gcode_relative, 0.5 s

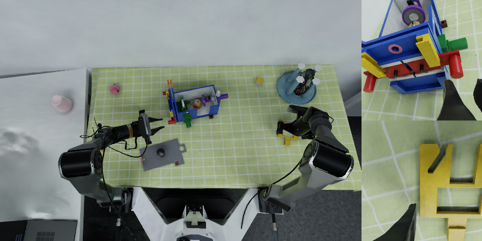R 265 -428 29, -1 -1 -100, -21 -98 1, 99. L 299 139 97, 35 -81 -47, -91 -18 -36, 26. Camera -4 -1 999, 33 5 -94, 0 -100 -6

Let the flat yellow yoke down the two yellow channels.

T1 G91 G1 X-0.2 Y-0.4 Z-8.3 A0.0 B0.0 C0.0 S100.3
T2 G91 G1 X0.0 Y0.0 Z0.0 A0.0 B0.0 C0.0 S25.0
